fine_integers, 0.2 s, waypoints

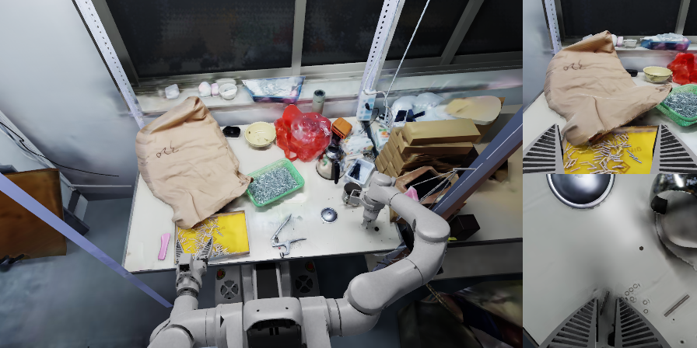R 468 -465 24, -4 -5 -100, 83 -56 0, 21. L 361 269 221, 93 2 -37, 2 -100 -1, 119. Camera -136 13 1378, 56 -1 -83, -7 -100 -3
46786,-46481,2368,27481,14607,-878,2115,36108,26943,22091,-25933,-156,-17486,11865

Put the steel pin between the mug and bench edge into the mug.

46689,-46475,1957,27505,14596,-885,2025,36108,26943,22091,-25933,-156,-17486,11865
